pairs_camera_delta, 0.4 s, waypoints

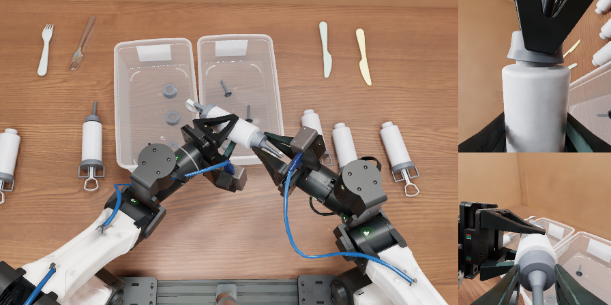R 62 -14 692, -78 -56 29, 62 -72 30, 32. L 7 -46 721, 74 -58 33, 10 59 80, 43. Camera 892, 4 -32 -95

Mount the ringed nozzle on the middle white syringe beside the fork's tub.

R: position x=+1 y=-3 z=-6 rotation rx=+1.1 ry=-0.4 rz=+0.5 grip=-7 | L: position x=-2 y=-8 z=-13 rotation rx=+4.4 ry=-3.2 rz=+1.8 grip=-7
